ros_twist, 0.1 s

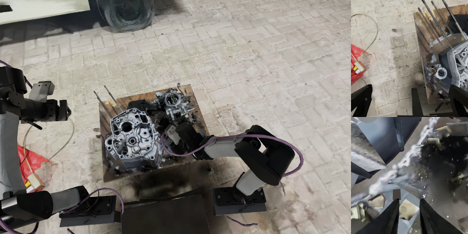R 246 -45 40, 42 53 -74, 78 -62 0, 24. L 271 360 303, 46 1 -89, 2 -100 0, 90. Camera -118 -36 872, 52 -4 -85, -7 -100 0

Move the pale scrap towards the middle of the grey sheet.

right_twist: {linear: {x: 0.016, y: 0.001, z: -0.019}, angular: {x: 0.07, y: -0.05, z: -0.03}}
right_gripper: {position: 0.021}
left_twist: {linear: {x: 0.000, y: 0.000, z: 0.000}, angular: {x: 0.00, y: 0.00, z: 0.00}}
left_gripper: {position: 0.090}
